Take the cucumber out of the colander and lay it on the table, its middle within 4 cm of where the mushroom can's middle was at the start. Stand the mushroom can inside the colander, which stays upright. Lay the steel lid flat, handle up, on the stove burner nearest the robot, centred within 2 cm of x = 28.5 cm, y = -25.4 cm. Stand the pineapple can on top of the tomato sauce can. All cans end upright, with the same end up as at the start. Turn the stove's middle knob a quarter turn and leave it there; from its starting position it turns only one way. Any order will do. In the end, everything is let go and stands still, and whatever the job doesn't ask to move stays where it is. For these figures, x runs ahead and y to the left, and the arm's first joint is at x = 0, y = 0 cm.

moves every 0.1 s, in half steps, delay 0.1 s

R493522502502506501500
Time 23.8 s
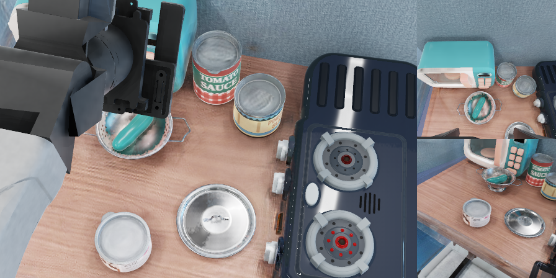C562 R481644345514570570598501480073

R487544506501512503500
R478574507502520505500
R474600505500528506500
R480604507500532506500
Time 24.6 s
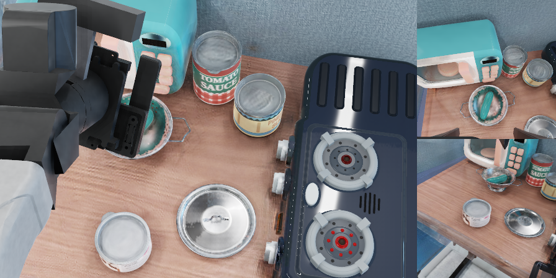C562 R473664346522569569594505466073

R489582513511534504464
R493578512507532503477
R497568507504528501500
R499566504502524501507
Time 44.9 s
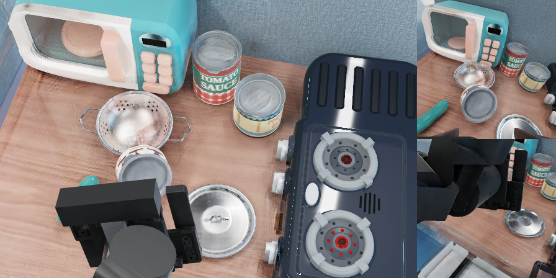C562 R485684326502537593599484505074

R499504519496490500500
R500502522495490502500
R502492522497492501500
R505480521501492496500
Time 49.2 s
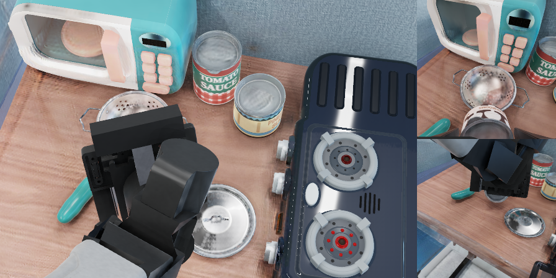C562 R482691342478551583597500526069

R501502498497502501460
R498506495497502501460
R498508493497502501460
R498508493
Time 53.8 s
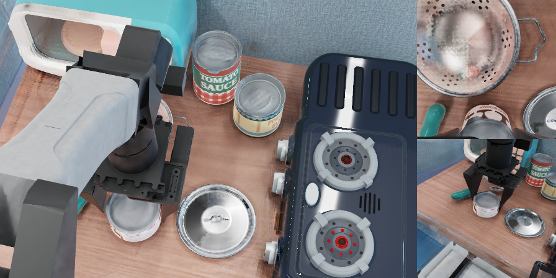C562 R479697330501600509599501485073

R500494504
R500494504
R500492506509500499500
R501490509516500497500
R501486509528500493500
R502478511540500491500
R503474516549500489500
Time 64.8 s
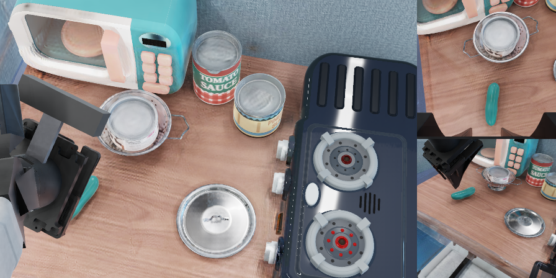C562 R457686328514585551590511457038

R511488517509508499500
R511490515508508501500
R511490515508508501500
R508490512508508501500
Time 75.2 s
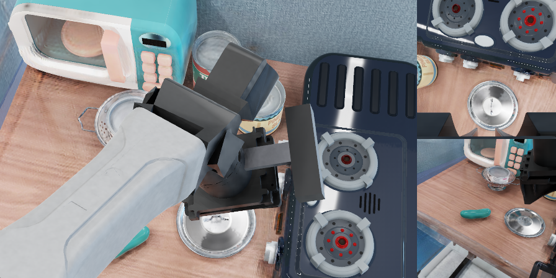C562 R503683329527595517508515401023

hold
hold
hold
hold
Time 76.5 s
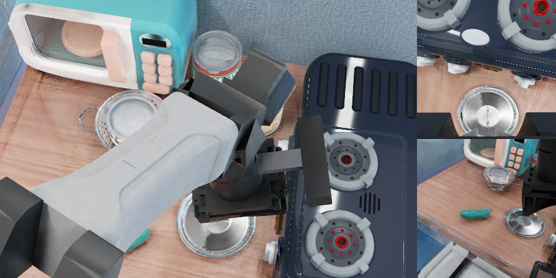C562 R504693329519598505505505400023

R506520500495500502500
R506516500
R506516500496500500500
R506516502
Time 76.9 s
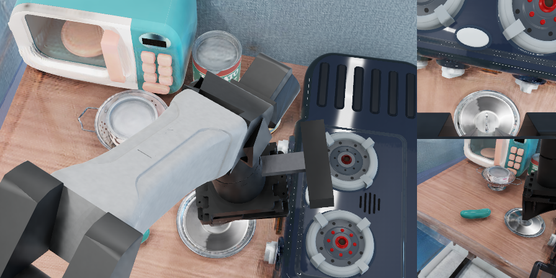C562 R505696329517598502504501400023

R506516502496500500500
R506512502
R506508502
R506502502
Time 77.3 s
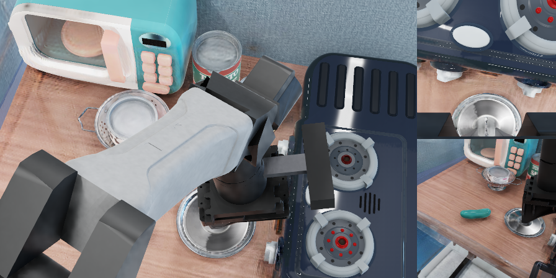C562 R505698329516599500504499400023

R506500502
R506500502
R504502500
R504502500
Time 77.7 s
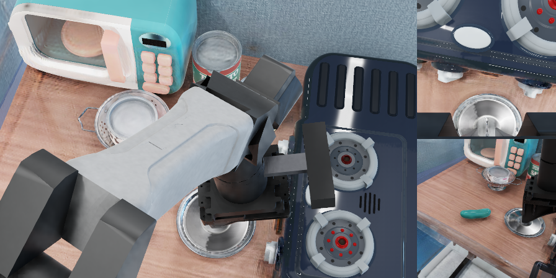C562 R505698329516599500504499400023

R504502500
hold
R502502501501500498476
R502502501501500498476
R502502501501500498489
hold
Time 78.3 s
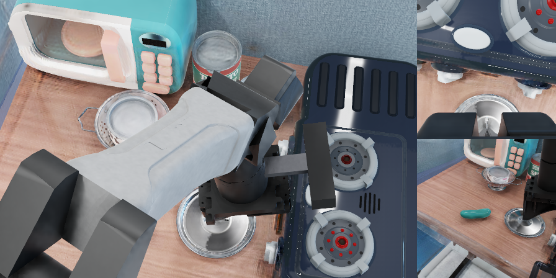C562 R505698329516599500504499400001

hold
hold
R500484500506500496499
R500468500511500493499
R500442500518500487499
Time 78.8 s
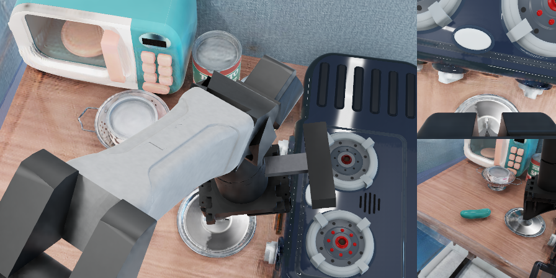C562 R505698329516599501504500400001

R500416500525500484499
R500414500525500484499
R499428497522500487499
R495460492511500493499
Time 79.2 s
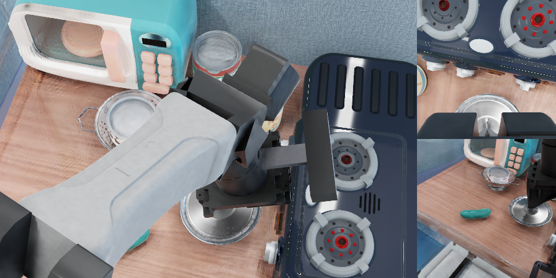C562 R506688330524596512504511401001

R493482489
R492492488
R493492489
R493492489
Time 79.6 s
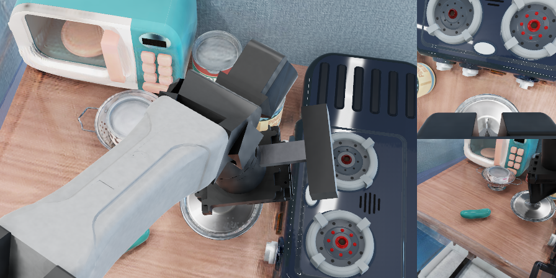C562 R506686330525596514504513401001

R495488492
R495490496
R497494497
R497500497
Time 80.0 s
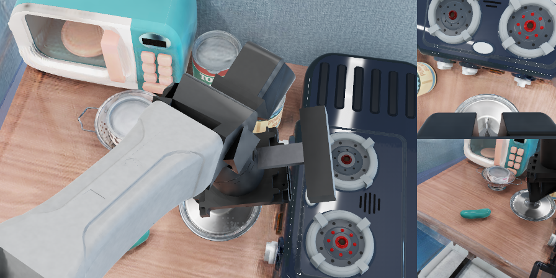C562 R506684330526595515504515401001

R497504497
R497504497
R497504497
R497504497
R497502497
R497502497
R497502497
hold
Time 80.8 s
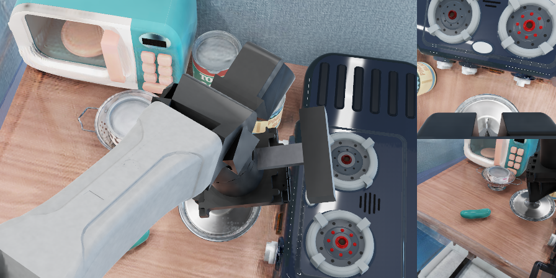C562 R506684329526595515504515401001

hold
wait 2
R512498496498492499499
R526494493496484499499
R548488486494470500499
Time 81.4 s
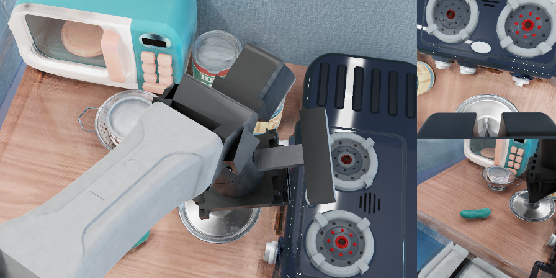C562 R506684328526596514505514401001

R563482487492456499499
R576476492492446499499
R580476492490440498499
R580478487490438498499
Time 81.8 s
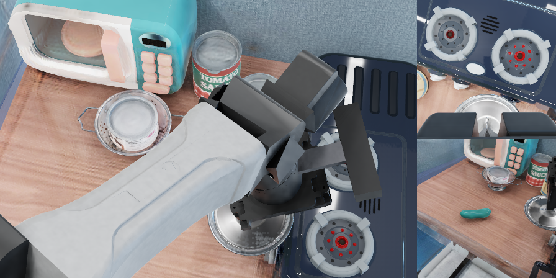C562 R516682324524596514519509402001

R581480483488438498499
R555488489492450499499
R551490489492448499499
R548492490489446500499
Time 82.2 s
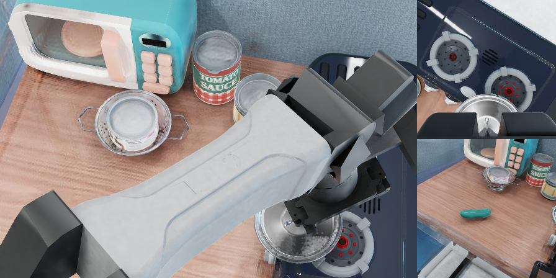C562 R528679321522596515541505409001

R559494492490442498499
R560498493491444496499
R540500496493456497499
R530510499493464502499
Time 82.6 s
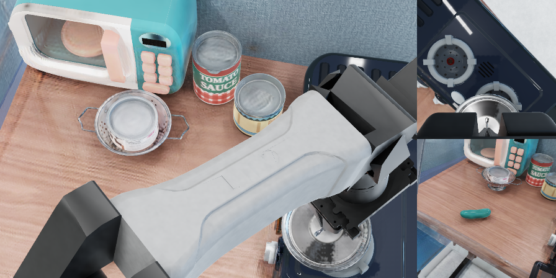C562 R536678318520597515561500420001

R526516504494470504499
R528520504494474504499
R524516505497482503499
R516514508497486501499
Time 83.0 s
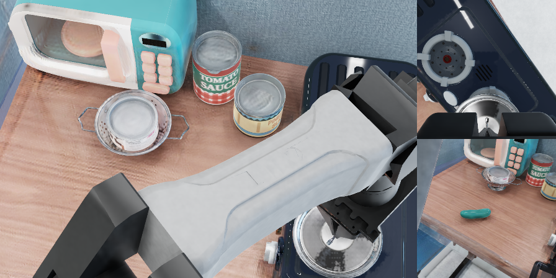C562 R539680317516598513570498428001

R513512511499490502499
R512516513499492504499
R512522513498494506499
R512524513498496506499
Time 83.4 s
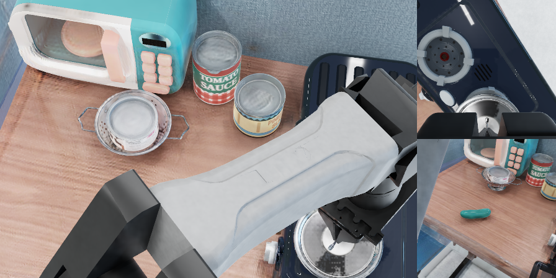C562 R539682316514598512572498431001

R512516513
R512508513
R512502513
R514502514
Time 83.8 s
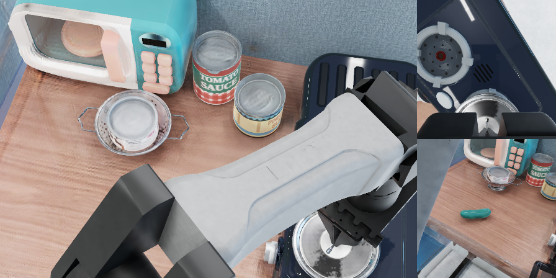C562 R539684316512599510572498431001

R514502514
R514502514
R510504512
R504504506
R502502505
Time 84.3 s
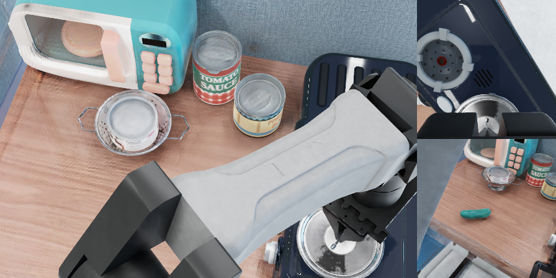C562 R540684318512599511573499431001

R503502503
hold
hold
hold
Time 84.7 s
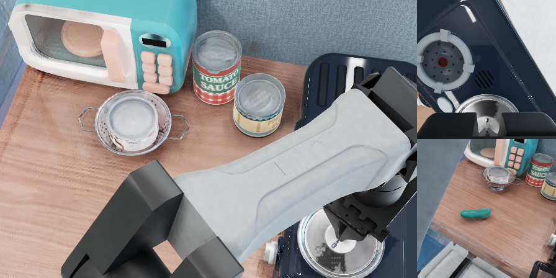C562 R541684318512599512573499432001

R500500500500500500529
R500500500500500500529
R500500500500500500524
hold
hold
